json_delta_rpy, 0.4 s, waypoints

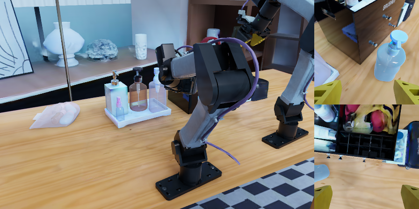R 278 -275 304, 49 3 -87, 2 -100 -2, 74. L 259 60 184, 47 -76 -45, -85 -53 1, 54. Camera -445 618 503, 78 -48 -41, -53 -85 0

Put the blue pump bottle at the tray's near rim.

{"right": {"position": {"x": 0.0, "y": 0.0, "z": -0.1}}, "left": {"position": {"x": -28.4, "y": -56.3, "z": -26.8}, "rotation": {"roll": -3.8, "pitch": -0.8, "yaw": -12.7}, "grip": 0.57}}
